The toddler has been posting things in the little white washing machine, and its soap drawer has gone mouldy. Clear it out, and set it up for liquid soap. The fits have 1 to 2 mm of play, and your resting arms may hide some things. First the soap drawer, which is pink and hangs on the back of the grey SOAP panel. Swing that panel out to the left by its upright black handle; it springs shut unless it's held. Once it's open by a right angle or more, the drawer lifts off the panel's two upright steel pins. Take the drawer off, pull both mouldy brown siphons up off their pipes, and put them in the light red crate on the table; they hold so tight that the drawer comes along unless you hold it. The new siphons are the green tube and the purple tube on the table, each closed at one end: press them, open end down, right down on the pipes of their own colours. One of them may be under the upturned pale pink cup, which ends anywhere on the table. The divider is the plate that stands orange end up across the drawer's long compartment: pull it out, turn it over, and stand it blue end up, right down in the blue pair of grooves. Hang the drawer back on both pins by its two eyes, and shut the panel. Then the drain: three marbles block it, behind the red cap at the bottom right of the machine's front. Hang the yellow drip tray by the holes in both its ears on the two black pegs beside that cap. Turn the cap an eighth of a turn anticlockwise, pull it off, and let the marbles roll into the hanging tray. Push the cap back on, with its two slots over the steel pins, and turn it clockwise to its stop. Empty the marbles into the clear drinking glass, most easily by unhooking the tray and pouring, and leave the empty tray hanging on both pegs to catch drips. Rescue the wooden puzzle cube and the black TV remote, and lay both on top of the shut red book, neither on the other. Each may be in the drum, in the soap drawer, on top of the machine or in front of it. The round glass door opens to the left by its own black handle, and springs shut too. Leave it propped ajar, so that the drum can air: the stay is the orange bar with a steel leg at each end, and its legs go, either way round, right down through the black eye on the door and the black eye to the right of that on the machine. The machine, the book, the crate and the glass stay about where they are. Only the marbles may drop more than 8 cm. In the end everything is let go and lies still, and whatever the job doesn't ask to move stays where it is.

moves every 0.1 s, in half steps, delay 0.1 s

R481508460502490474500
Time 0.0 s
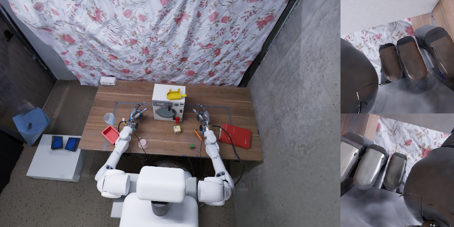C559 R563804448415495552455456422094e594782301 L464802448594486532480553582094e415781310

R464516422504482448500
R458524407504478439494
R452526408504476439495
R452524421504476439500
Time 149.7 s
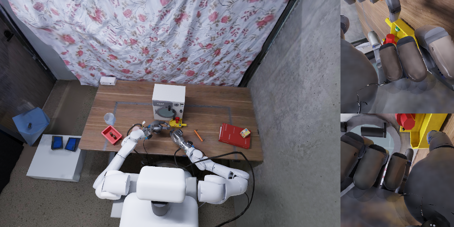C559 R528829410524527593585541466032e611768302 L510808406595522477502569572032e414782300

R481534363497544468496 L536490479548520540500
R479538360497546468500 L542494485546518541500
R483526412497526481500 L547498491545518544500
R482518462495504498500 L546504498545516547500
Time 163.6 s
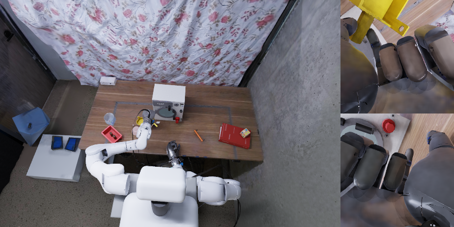C559 R527834385558517580577522440031e603779293 L480807422485597517476479595015e404758335

L617534468500522518490
L617534468500520518490e585538521
L613536470499520519490e592536515
L614538472498518517490
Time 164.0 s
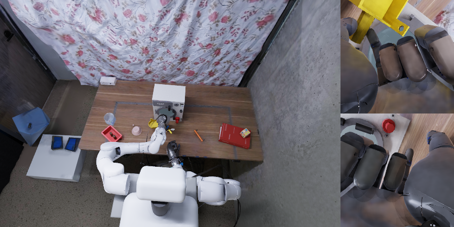C559 R527834385558517580577522440031e603779293 L504813416475595520494477597015e421764342

L604542479498514514490
L599544487499512512490
L587554498499508507490
L580560506500506504490
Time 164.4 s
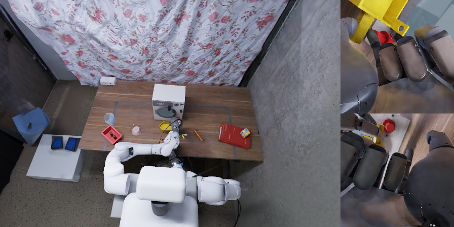C559 R527834385558517580577522440031e603779293 L525822412469592523506478597015e440768344

L568570510
L564574510
L543556527
L524534546
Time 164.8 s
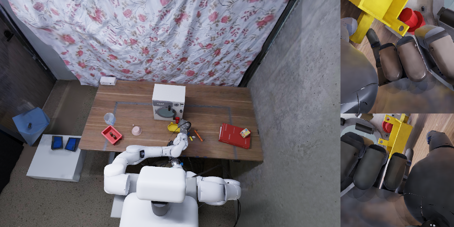C559 R527834385558517580577522440031e603779293 L539832415468592524509478597015e455771341

L505512554
L501504545
L498500526
L498500510
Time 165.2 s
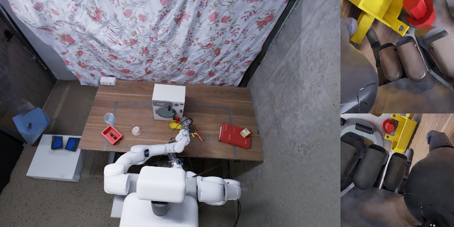C559 R527834385558517580577522440031e603779293 L543837423468592523508479597015e463770340

hold
hold
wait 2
L498498505
L499494507
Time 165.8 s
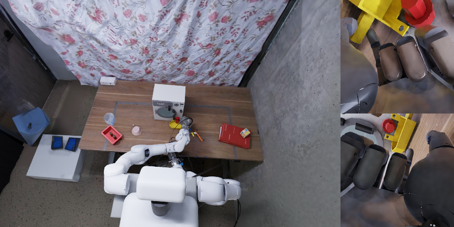C559 R527834385558517580577522440031e603779293 L543837424467592523508479597015e463769340

L501494506
hold
L499500503
L498500505
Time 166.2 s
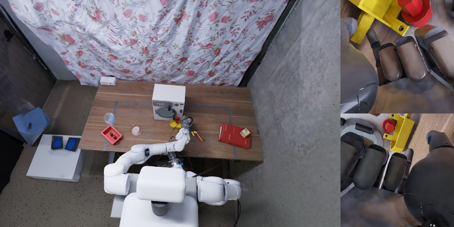C559 R527834385558517580577522440031e603779293 L543836425467592523508478597015e463769341

L499500507
L500500509
L502500508
L502500508
